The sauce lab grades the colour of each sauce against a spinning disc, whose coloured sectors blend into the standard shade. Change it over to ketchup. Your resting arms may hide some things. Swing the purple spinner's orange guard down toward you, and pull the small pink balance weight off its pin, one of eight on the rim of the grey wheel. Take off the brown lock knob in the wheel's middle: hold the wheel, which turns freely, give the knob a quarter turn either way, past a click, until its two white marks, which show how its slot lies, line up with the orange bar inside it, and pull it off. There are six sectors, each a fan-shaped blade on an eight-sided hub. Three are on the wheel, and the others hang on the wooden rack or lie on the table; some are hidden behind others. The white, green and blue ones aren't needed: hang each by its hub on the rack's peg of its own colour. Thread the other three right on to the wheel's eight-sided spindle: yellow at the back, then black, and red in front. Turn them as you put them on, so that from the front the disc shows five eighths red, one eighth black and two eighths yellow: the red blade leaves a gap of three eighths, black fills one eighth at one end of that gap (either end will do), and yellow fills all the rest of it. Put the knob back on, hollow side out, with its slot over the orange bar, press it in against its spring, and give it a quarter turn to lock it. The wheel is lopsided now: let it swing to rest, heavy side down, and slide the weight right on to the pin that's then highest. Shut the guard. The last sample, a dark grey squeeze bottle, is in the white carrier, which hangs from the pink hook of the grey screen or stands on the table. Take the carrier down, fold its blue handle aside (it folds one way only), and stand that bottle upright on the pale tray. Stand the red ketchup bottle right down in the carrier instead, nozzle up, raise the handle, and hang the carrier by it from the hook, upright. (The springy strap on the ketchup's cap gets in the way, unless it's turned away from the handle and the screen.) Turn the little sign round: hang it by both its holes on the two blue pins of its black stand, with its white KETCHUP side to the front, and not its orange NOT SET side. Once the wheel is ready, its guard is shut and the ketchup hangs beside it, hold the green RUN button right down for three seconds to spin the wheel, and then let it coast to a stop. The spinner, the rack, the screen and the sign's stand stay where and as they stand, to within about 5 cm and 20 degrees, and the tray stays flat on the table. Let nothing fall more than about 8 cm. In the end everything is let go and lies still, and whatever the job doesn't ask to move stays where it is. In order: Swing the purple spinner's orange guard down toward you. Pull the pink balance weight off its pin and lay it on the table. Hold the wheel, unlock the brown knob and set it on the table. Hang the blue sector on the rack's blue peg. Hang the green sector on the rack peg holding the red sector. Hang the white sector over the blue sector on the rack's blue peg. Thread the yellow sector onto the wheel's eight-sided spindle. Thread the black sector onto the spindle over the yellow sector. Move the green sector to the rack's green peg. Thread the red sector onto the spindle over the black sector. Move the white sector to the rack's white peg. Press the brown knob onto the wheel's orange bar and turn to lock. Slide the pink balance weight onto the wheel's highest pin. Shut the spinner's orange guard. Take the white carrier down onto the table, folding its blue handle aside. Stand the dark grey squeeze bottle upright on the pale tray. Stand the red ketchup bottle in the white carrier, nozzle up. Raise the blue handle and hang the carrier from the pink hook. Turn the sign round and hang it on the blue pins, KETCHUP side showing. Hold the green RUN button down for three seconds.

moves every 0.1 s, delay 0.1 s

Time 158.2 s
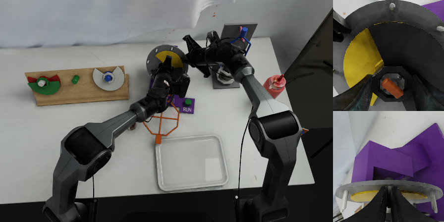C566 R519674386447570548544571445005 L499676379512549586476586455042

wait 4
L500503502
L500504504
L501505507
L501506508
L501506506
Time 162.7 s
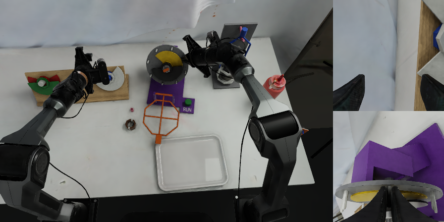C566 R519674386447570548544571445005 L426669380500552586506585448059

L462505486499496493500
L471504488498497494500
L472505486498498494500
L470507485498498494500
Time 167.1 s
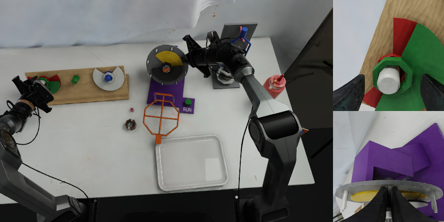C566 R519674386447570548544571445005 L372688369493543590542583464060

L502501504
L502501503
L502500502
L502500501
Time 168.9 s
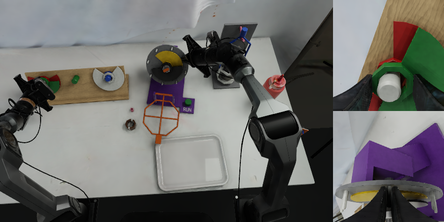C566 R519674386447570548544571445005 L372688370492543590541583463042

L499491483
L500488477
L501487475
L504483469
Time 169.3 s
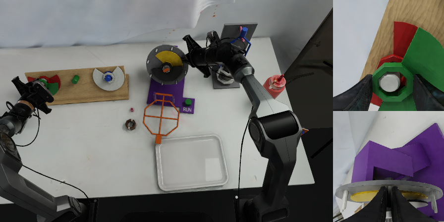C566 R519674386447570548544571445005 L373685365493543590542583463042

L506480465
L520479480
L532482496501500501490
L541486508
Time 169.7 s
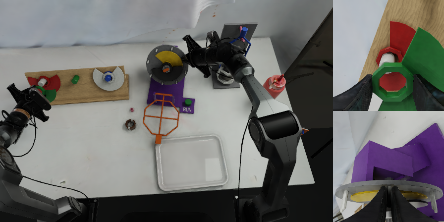C566 R519674386447570548544571445005 L378680357492544589542583463042

L531490508
L530493505499500500490
L534494503498500499490
L539495502
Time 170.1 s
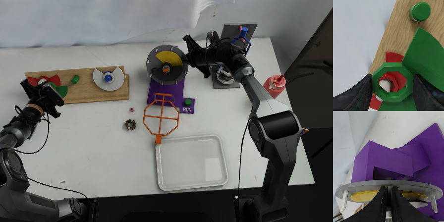C566 R519674386447570548544571445005 L389679359492546589542582461042

L530495501499500499490
L524498503499500499490
L521500504498501499490
L521501505
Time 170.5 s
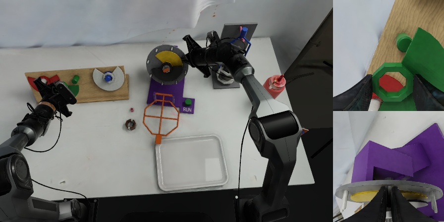C566 R519674386447570548544571445005 L399680360493548587543580459042

L518501505499501500490
L514500505
L511500505499500499490
L509500504
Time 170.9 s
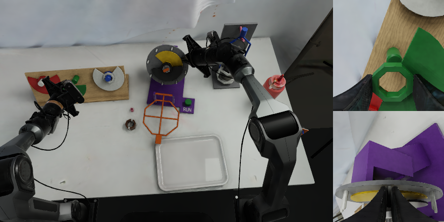C566 R519674386447570548544571445005 L404681361494550586543579456042

L505500507
L503500510
L501499510
L501498509
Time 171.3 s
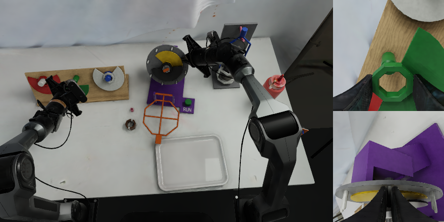C566 R519674386447570548544571445005 L405683363494551586543578456042

L500497509
L501497507
L501496506
L501495505
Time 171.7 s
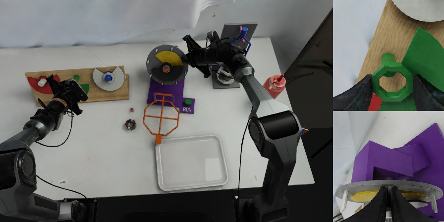C566 R519674386447570548544571445005 L405683364494552585543578456042

L501495504
L501495504
L501495504
L501496504
L501497503
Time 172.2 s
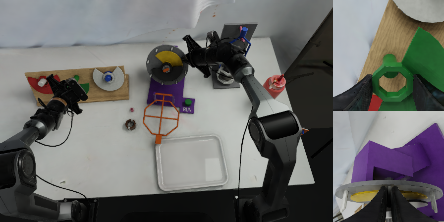C566 R519674386447570548544571445005 L405682364494551586543579456042

L501498501
L500499501
hold
L500501501
L499503501501501499490
L499505503
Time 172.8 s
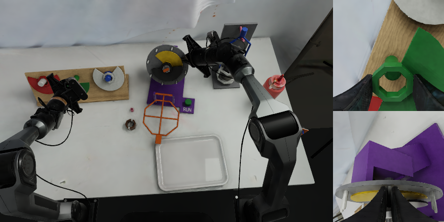C566 R519674386447570548544571445005 L405682365495550586543579457042

L500505506
L499505507
L498504507
L497503506
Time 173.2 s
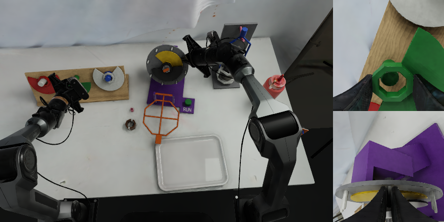C566 R519674386447570548544571445005 L406684367496550586543579456042

L497503506
L498506510
L498508514
L498510517
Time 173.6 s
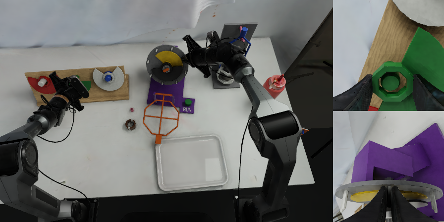C566 R519674386447570548544571445005 L405687371496550586543579456042

L498510517
L499507513
L499504508
L500501504500500500517
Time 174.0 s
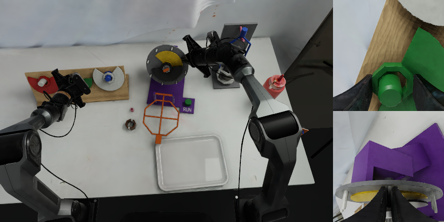C566 R519674386447570548544571445005 L405689374496550586543579456042

L500500502500500500517
L500500500500500500513
hold
L500502499
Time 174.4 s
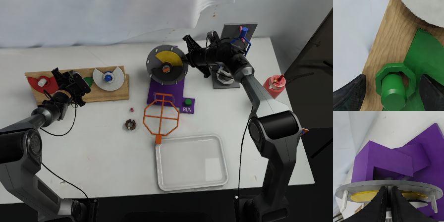C566 R519674386447570548544571445005 L405689375496550587543579457058

L500502499
L500502499
L499494486
L498487473
L485482471501496496500
L471480477502493493500
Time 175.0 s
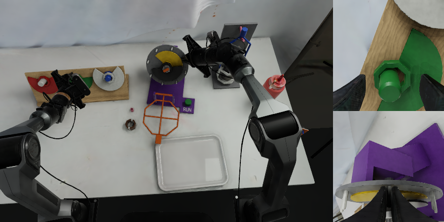C566 R519674386447570548544571445005 L405686370496550587544579457058

L458486487502491490500
L455491494502491488500
L461495497502493489500
L462497498502493489500
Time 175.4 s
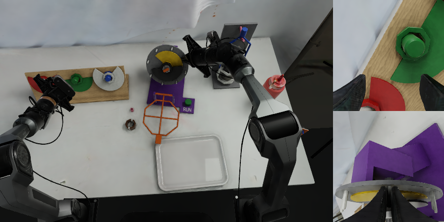C566 R519674386447570548544571445005 L391683366493548587557574464058

L464500496501493490500
L466502495500494491500
L473501496499495493500
L478503499499496494500
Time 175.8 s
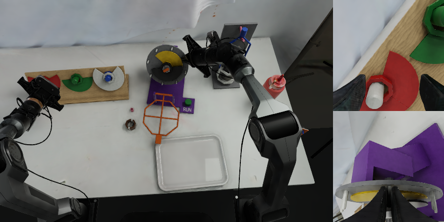C566 R519674386447570548544571445005 L380684364492549587567567468058

L482504501499497495500
L484505502500497496500
L486505501500497497500
L488504501500498497500
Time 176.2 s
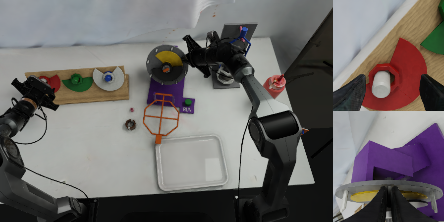C566 R519674386447570548544571445005 L376686365492550586571564470058

L488503501499498497500
L488502501499498498500
L488503501499498498500
L490502500
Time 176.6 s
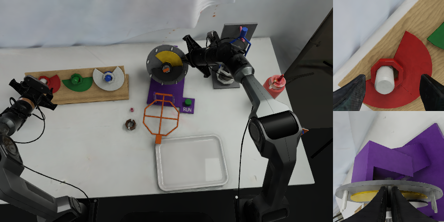C566 R519674386447570548544571445005 L373687365492551586574561471058

L492502499
L494500499
L495499499
L496499499
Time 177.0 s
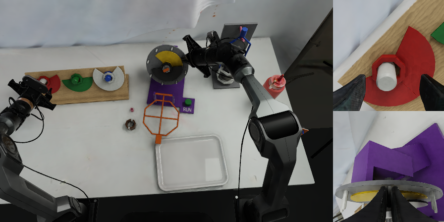C566 R519674386447570548544571445005 L372688365492551586574560471058

L496499499
L497499499
L498499500
hold
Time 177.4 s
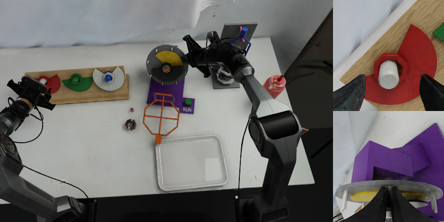C566 R519674386447570548544571445005 L371688365492551586574560471058

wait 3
L500503505
L500505510501500500500
L500506512
L501506511501501500500
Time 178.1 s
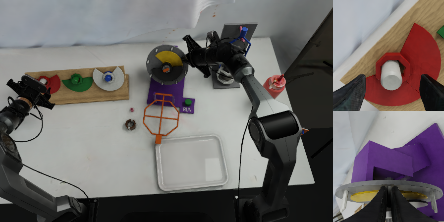C566 R519674386447570548544571445005 L370689367491551586574561472058

L503504511
L504503509
L504503509
L503503509502501500500
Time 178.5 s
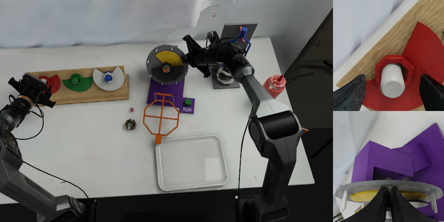C566 R519674386447570548544571445005 L370690369492550586574561471058

L503502508
L503501507
L503500505
L504500504
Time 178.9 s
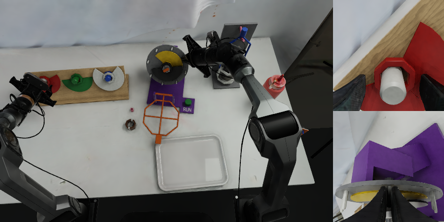C566 R519674386447570548544571445005 L370691371492550587574561472058

L504500503
L504500502
L504499502
L504499502
